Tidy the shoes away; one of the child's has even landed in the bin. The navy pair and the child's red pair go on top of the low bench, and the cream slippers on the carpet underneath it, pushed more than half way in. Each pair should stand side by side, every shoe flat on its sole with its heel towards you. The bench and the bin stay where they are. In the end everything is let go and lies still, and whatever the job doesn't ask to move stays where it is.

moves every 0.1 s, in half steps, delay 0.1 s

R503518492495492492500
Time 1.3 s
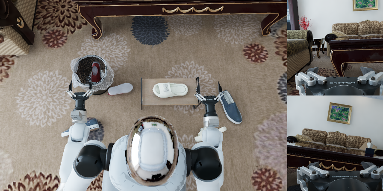C573 R589760352501493600599484498102e582761187 L414778361493504600600503506101e413760196

R505536484491486485500
R515570469481476474500
R517590459477466466500e596428484
R529612447472462458500e609418494
R528624442468456453500
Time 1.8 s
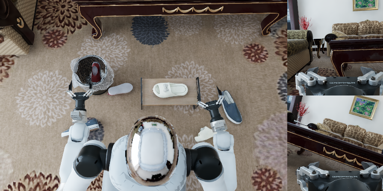C573 R590777343475511596589462527102e597750186 L414778361493504600600503506101e413760196

R531628437465456451500
R533622438467456452500
R530620436467456452500
R532620435467456452500
R529616433464454453500
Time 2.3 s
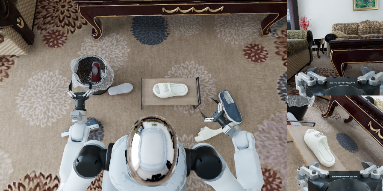C573 R596809327454554570546446571102e620734194 L414778361493504600600503506101e413760196

R530616431464454453500
R530612431464454453500
R530610429461456453500
R530602429462456452500
R529598426462456452500
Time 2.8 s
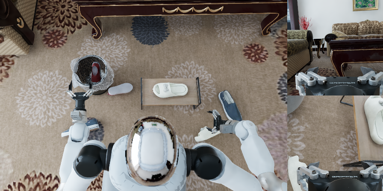C573 R605838308467590527490468594102e636725212 L414778361493504600600503506101e413760196

R525580433468462458500
R522564440473468464500
R514546457481476474500
R504532472488482482500
R500516488494492491500
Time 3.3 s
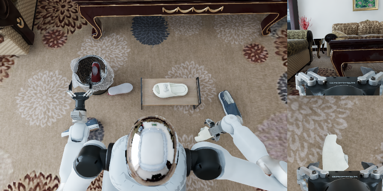C573 R611854294493600500459498591102e641725227 L414778361493504600600503506101e413760196

R497504498
hold
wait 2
R494516494
R490532486
R481564478
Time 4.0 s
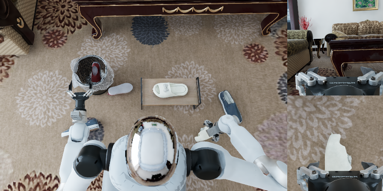C573 R609857292494600499458499591102e639731227 L414778361493504600600503506101e413760196

R483586479501502503500
R484590485
R495586492
R497564501
R498544499
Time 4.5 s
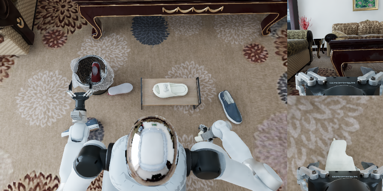C573 R606878289493600499459498591102e633744225 L414778361493504600600503506101e413760196

R501520503500500500460
R499506502500500500460
R499500502500500500460
R497500501500500500460
R498500499500500500460
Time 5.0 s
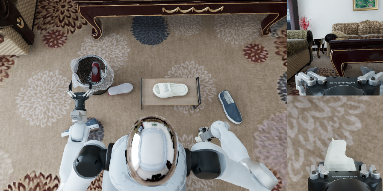C573 R607880290493600499459498591064e631748225 L414778361493504600600503506101e413760196

R498500499500500500460
R498502499500500500460
R498502499500500500460
R498480499 L514506497502504508500
R498458499 L530512493504506519500
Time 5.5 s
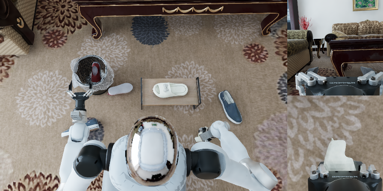C573 R606879289493600499459498591063e632746225 L415777361494503600600506506101e413760196

R497428505498496499490 L556530486507514533500
R490410508495490497490 L574538481509520541500
R450404511488466497490 L588554474513526549500
R417406511481444497490 L599554469519530555500
R394404517486432503490 L601564465518536557500
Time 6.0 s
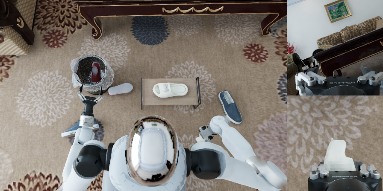C573 R599858288498599486440510579063e637740230 L435785355515491598588546490101e412761197

R392402516493428507490 L603560462521542556500
R394400510500424514490e514490556 L600560460524546556500
R390402512508422522490e521474556 L598560459523546553500
R394414520512424522490 L595558457524550551500e430494564
R383426529514424523490 L596554455525554550500e410484580
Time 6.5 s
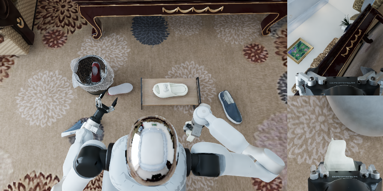C573 R572835290496599484403500523063e637743245 L463799344559489580546586477101e406763206

R373438535519430519490 L595554449523558548500
R367446536521436516490e475538598 L592550445522560543500
R373460535520436510490e475508653 L580540454521554537500e435484596
R386468543521434501490 L574534462520550535500e437478602
R410480544515442495490 L561526468516538527500
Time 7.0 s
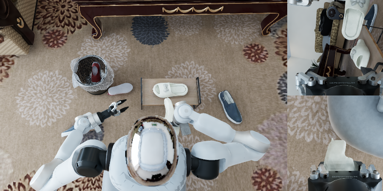C573 R540823299491600496408490463063e630749269 L485811331592507539498599486101e390760226

R429488547510452492490 L545516482511524516500
R462496540507468493490 L524508489505512508500e476484544
R478498531505478496490e474466569 L508500498e468472541
R494500513501490498490e491474537 L500502496
R499498509 L502500497
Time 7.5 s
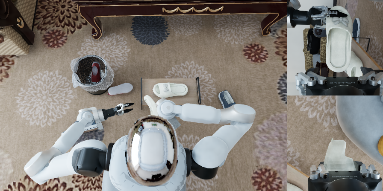C573 R529822306496600499421496439063e620745296 L491813329595512530490599491101e385758238

hold
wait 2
L517500506
L535502513502502501500
L564500522504502500500e513524542
L582504527504504500500e517530554
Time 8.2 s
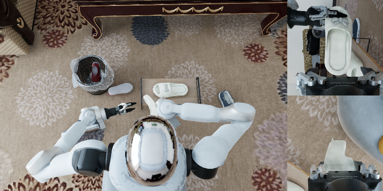C573 R529822306496600499421496439063e620744297 L497814332594513530489599492101e387761241

L585506519
L577508521
L557508515e520522532
L540504512e506508535
L519506503499502502460
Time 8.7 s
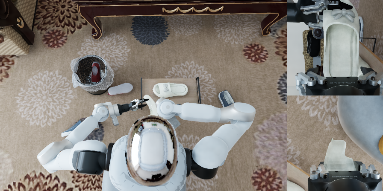C573 R529822306496600499421496439063e620744297 L514815337595512528489599494101e392767250

L506504499499500502460
L500502500500500500460
L501496498501500498460e486486517
L501498498501500498460e486486517
L502498497500500500460
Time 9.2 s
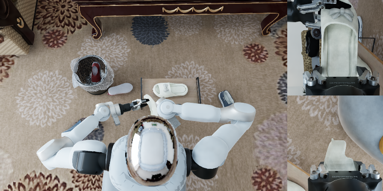C573 R529822306496600499421496439063e620744297 L515815337595513528488599494081e391766253

hold
hold
hold
hold
hold
